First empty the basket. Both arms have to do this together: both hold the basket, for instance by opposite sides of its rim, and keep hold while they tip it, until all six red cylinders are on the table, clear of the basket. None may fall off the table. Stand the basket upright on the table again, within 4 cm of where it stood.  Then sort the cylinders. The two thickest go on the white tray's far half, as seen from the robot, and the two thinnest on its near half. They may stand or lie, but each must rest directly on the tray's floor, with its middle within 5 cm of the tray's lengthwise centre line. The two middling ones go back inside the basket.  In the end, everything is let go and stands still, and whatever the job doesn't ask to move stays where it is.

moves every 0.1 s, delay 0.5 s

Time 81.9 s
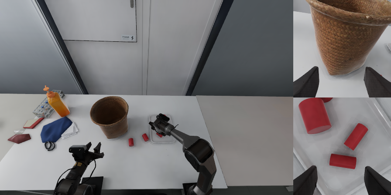C547 R531702354513594530585505448062 L434674319514541590598481494058

R519456477531497516500 L535524508477499504500
R522460477532499514500 L533525507480498506500
R524463478533501512500 L531526507482498508500
R526466477534503510500 L529528507484497509500
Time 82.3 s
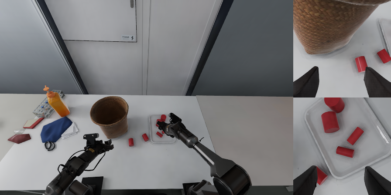C547 R538681345489586549584534458062 L447679324523568570596472496058

R528469476535505508500 L527528508486497510500
R531473475535507506500 L525529509488496511500
R532476475534509505500 L523529510490496512500
R533480474533511503500 L521529511492496512500
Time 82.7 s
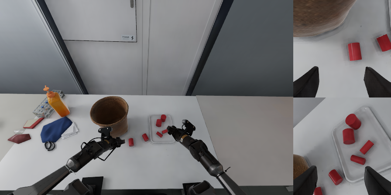C547 R545668337474562574577560477062 L460687327519585550597475504058

R534483474532512502500 L519529511494496512500
R529487477527511501500 L514525509496496510500
R525490481523510500500 L510522507497496509500
R515492488514506500500 L505513503498498506500
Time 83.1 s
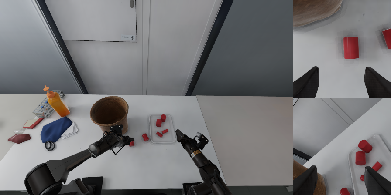C547 R555660329476528593570571497062 L470696331509593536598486510058

R508493494508503500500 L501507500499499505500
R504494497504501500500 L498503499499500503500
R503495498 L498502499499500503500
R502496499 L498501499
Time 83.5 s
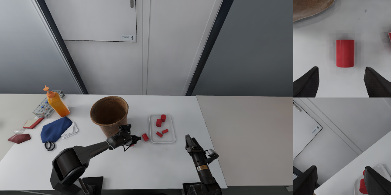C547 R566656321488496599569572511062 L477705335498595531599497515058

R501497499 L498502498
R501497499 L498501498
hold
hold
